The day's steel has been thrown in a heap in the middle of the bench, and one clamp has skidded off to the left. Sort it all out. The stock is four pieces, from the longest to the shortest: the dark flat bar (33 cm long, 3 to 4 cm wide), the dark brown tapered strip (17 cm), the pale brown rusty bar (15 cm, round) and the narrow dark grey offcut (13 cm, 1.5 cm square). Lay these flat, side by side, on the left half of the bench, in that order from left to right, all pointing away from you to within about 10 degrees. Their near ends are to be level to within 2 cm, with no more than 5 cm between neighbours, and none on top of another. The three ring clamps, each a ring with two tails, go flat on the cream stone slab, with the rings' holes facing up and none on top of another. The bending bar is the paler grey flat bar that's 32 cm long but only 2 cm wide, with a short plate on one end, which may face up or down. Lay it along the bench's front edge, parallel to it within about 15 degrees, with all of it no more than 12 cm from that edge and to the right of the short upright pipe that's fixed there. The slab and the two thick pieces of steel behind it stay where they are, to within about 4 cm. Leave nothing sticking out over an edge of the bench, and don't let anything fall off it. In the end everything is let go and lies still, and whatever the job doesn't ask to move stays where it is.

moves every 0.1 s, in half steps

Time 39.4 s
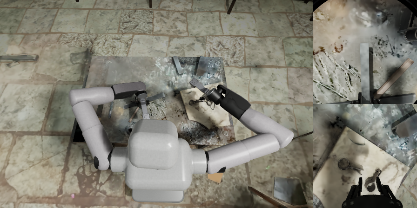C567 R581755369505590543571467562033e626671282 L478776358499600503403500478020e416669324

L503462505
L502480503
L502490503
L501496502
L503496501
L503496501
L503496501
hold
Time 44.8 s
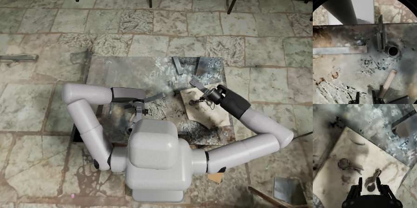C567 R581755369505590543571467562033e626671282 L477769340500600499400500504030e420649320

L430490551502560499500e428542478
L437490546500554500500e421562478
L464494529498536497500
L482496519499522496500
L492496510501510497500e481522493
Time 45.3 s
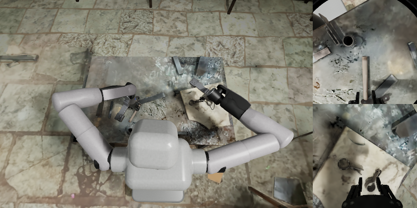C567 R581755369505590543571467562033e626671282 L463767350500600500412500547030e406658315

L499498503e489516498
L504498499
L503498501
L503498501
L503498501
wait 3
L503518501
L500534500
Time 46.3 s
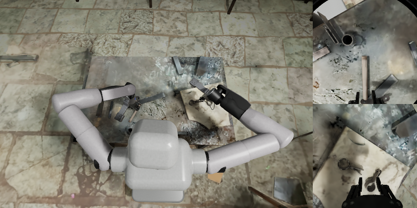C567 R581755369505590543571467562033e626671282 L463769350500600500412500547030e405662315

L501556497
L501568497e498560516
L499558496e495558511
L501544494
L502526499
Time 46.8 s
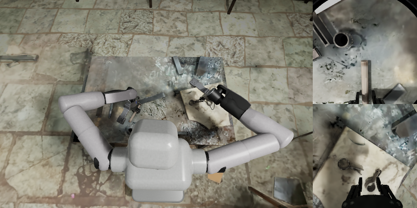C567 R581755369505590543571467562033e626671282 L462782350500600500412500547030e405671318

L502518499
L501512502500502500475
L500508500500502500475
L500504500500500500486e497512499
L500504500501500502490e496512498
